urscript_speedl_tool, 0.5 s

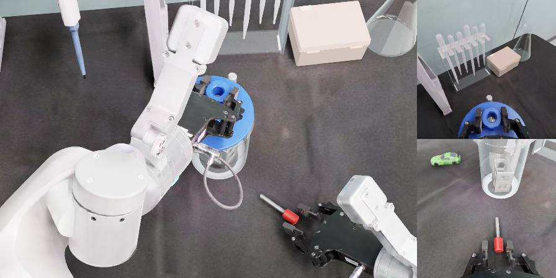R 130 756 250, -66 51 54, 63 0 77, 28. L 10 576 351, 37 51 77, 90 1 -44, 30. Camera 784, 0 89 45, 100 0 0

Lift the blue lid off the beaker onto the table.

speedl(in_tool([0.054, 0.018, -0.025, 0.08, 0.01, -0.03]), a=5) # right
rq_move(150) # right
speedl(in_tool([-0.108, 0.010, -0.046, 0.16, -0.01, -0.09]), a=5) # left
rq_move(195) # left
